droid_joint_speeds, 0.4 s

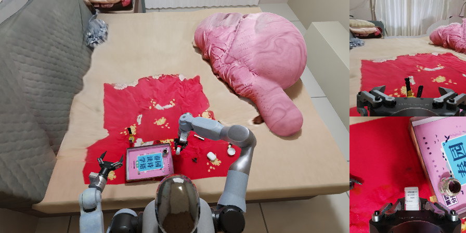R joints -136 -69 84 78 16 30 -55, 488 -45 36, -14 17 -98, 24 96 14, 26. L joints 95 -63 -71 -134 -38 35 24, 423 336 206, 93 -24 -28, -25 -97 0, 103. Camera -104 18 1322, 56 -4 -83, -6 -100 0

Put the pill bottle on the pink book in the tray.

[0.24, -0.18, 0.14, 0.06, 0.55, -0.63, -0.24, 1.00, 0.00, 0.00, 0.00, 0.00, 0.00, 0.00, 0.00, 0.00]
